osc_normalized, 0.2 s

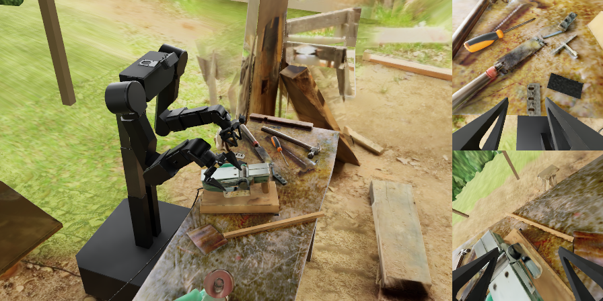R 441 -236 201, 80 -1 -61, -32 -86 -40, 99. L 323 201 74, 59 1 -80, 1 -100 0, 62. Camera 862 -1469 1219, -28 78 -56, 94 34 0

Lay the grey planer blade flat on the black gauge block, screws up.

[0.000, 0.000, 0.000, 0.000, 0.000, 0.000, -0.99, -0.062, -0.008, -0.025, 0.017, 0.069, 0.007, -0.13]
